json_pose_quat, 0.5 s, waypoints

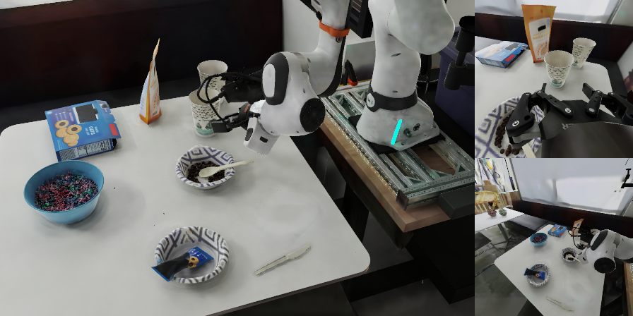R 416 -101 89, 30 -81 -50, -94 -34 0, 88. Camera 737 934 852, -25 -73 -64, -95 32 1
{"arm": {"position": [0.416, -0.101, 0.089], "rotation": [0.286, 0.709, -0.497, 0.409], "gripper": 0.088}}

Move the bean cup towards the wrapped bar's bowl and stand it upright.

{"arm": {"position": [0.452, -0.172, 0.053], "rotation": [0.286, 0.710, -0.496, 0.409]}}
